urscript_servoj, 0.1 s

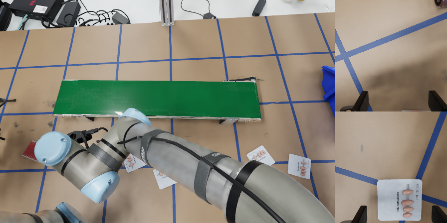R joints 144 -53 86 -123 -91 36, 296 260 43, 0 1 -100, 32 -95 -1, 87. L joints -38 -99 -124 -48 90 -17, 382 645 62, 0 0 -100, 94 -35 0, 79. Camera 173 -22 811, 41 4 -91, -2 -100 -5
servoj([2.5194, -0.9281, 1.4959, -2.1430, -1.5824, 0.6212]) # right
rq_move(2) # right
servoj([-0.6611, -1.7306, -2.1692, -0.8308, 1.5622, -0.3039]) # left
rq_move(24) # left

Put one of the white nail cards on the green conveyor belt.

servoj([2.5196, -0.9271, 1.4955, -2.1433, -1.5816, 0.6212]) # right
rq_move(25) # left
